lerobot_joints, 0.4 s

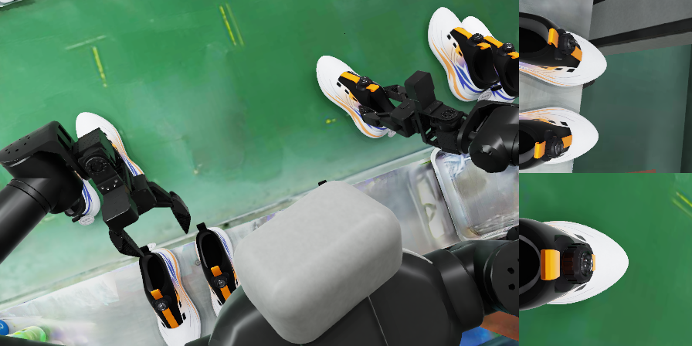R joints -96 -91 144 -119 -74 -2 -13, 378 -337 69, 65 25 -72, 34 -94 -2, 62. L joints -101 61 -125 -107 31 -43 -92, 194 225 228, -72 -11 -69, -14 99 0, 92. Camera 143 44 1113, 14 -5 -99, -34 -94 0
{"right_j1.pos": -96.1, "right_j2.pos": -90.6, "right_j3.pos": 144.4, "right_j4.pos": -118.8, "right_j5.pos": -73.5, "right_j6.pos": -2.1, "right_j7.pos": -13.4, "right_grip.pos": 67, "left_j1.pos": -100.9, "left_j2.pos": 61.4, "left_j3.pos": -124.8, "left_j4.pos": -106.6, "left_j5.pos": 30.8, "left_j6.pos": -43.0, "left_j7.pos": -91.9, "left_grip.pos": 100}

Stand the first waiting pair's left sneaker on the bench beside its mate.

{"right_j1.pos": -98.7, "right_j2.pos": -96.1, "right_j3.pos": 140.4, "right_j4.pos": -123.3, "right_j5.pos": -72.8, "right_j6.pos": 5.2, "right_j7.pos": -12.5, "right_grip.pos": 24, "left_j1.pos": -107.8, "left_j2.pos": 63.8, "left_j3.pos": -130.2, "left_j4.pos": -107.1, "left_j5.pos": 33.5, "left_j6.pos": -44.5, "left_j7.pos": -93.0, "left_grip.pos": 100}
